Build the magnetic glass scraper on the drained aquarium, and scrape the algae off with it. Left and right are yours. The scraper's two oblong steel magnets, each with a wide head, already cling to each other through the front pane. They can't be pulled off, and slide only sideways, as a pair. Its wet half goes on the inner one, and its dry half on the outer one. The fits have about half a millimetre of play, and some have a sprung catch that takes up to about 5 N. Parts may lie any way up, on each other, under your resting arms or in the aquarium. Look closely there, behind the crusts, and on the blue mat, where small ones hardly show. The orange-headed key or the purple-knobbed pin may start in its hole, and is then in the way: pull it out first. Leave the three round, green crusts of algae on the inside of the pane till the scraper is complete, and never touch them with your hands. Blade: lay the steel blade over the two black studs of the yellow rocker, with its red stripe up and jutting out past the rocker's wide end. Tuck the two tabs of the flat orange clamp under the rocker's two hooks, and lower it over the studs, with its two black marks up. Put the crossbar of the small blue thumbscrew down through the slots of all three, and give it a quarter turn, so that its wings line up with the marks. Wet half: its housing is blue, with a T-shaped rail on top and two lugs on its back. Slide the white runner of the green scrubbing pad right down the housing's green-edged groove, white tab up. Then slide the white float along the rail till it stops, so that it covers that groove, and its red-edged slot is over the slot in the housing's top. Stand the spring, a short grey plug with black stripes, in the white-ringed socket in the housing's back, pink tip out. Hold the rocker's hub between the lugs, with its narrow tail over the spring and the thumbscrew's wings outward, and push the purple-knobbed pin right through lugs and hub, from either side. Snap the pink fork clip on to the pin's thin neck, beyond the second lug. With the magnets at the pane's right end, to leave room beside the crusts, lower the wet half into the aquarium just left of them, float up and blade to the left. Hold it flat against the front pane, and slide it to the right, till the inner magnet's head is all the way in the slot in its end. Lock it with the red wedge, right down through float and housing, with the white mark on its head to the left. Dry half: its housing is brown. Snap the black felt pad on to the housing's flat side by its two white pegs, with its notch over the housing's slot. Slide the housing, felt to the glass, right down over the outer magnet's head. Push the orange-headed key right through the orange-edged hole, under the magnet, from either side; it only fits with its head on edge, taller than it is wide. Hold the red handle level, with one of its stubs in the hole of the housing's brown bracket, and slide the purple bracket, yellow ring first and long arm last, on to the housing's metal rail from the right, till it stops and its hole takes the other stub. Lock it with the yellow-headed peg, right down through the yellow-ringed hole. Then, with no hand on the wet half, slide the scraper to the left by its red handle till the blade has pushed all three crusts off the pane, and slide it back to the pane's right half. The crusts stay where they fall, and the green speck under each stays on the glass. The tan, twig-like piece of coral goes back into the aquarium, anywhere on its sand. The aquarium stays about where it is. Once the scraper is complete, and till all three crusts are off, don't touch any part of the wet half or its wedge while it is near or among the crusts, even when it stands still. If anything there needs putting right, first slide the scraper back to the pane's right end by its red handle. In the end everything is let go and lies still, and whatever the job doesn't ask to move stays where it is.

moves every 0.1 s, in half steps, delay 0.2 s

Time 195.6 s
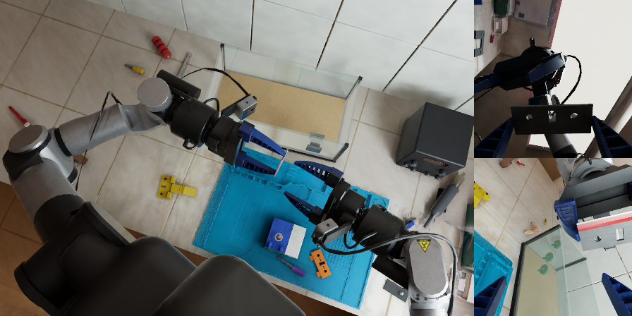C574 R530716302417515554513412545092e583696196 L521701303588500453513403523076e402698305

R500444507530490503500e489508528
R499454503524490504500e490506522
R499466503516494504500e493504519
R500478504511498503500e496502509
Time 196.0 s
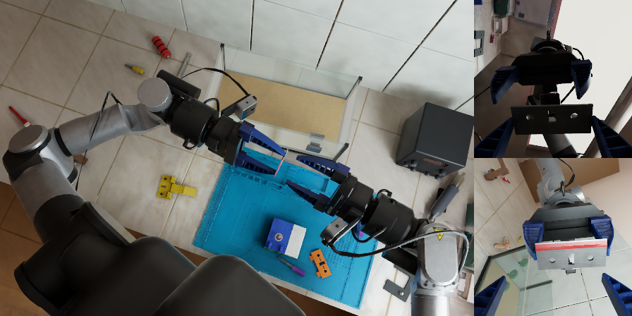C574 R530705303412503547512404527092e581698202 L521701303588500453513403523076e402698305

R499490503e499502505
hold
hold
hold
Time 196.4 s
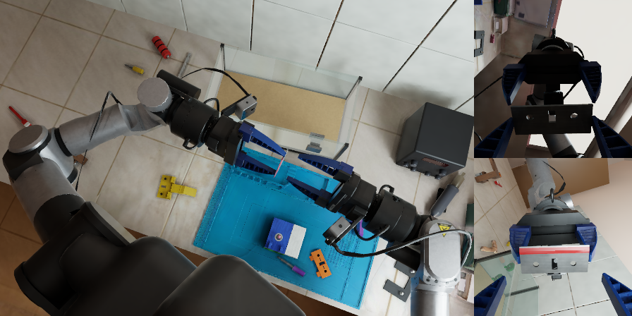C574 R530702303412500547512403523092e580698204 L521701303588500453513403523076e402698305

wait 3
R497500502
R493500504
R490500506499500498500
R490500504
R490500504
R490502504
